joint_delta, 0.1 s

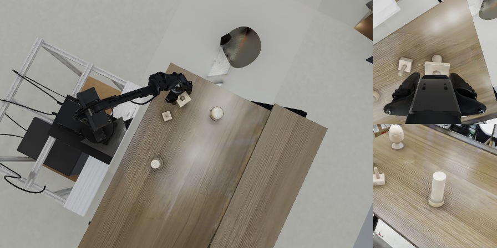R joints 50 3 24 -9 61 -97, 207 211 92, 13 -8 -99, 49 87 0, 49. Camera 316 24 1374, -4 8 -100, 91 42 0

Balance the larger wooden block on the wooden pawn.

R514477502506519499501
